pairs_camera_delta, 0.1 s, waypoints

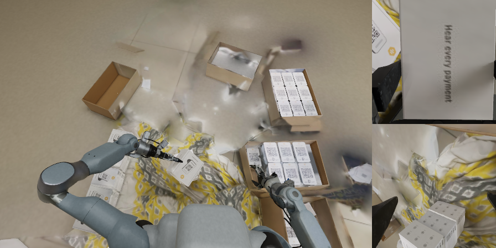R 391 294 1156, -31 -15 94, 20 96 21, 101. L -39 206 1064, 85 38 36, 42 -9 -90, 90. Camera 1488, -1 -44 -90

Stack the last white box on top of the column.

R: position x=+0 y=+0 z=+0 rotation rx=+0.0 ry=+0.0 rz=+0.0 grip=+1 | L: position x=-9 y=+3 z=+17 rotation rx=-4.8 ry=-0.8 rz=-22.7 grip=-10
